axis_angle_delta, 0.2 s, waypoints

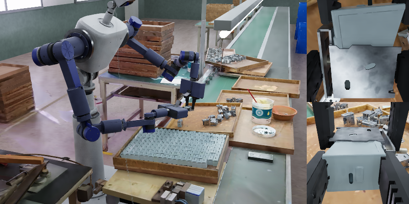R 521 165 160, 40 90 -15, 91 -41 1, 26. L 538 198 169, -5 -14 -99, -91 41 -1, 38. Base. Head 0 58. Camera 1052 -1614 876, -35 87 -34, 93 38 0

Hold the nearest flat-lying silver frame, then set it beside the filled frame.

right position: -0.1 0.1 -0.1; gripper: 0.0
left position: 0.0 0.0 0.0; gripper: 0.0
base: 0.0 0.0 0.0
